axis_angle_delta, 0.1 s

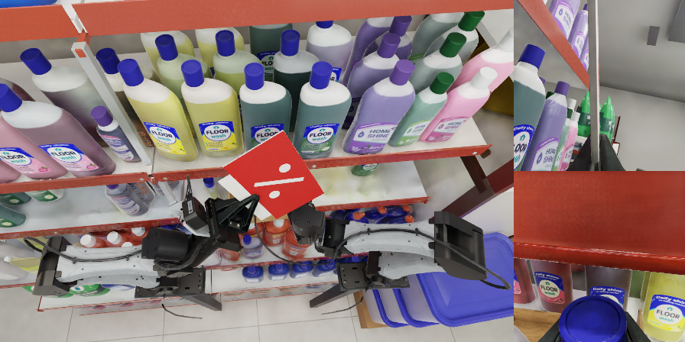R 236 -38 233, 96 24 -10, 25 -97 3, 30. L 70 48 475, 35 -68 64, -94 -22 27, 3. Camera -136 41 959, 48 -1 -88, -3 -100 -1

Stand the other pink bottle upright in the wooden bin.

right position: 1.0 0.5 0.4; rotation: 0.19 -0.83 -0.53 1.0; gripper: 0.0
left position: 0.0 0.0 0.0; rotation: 0.04 0.85 0.53 0.1; gripper: 0.0
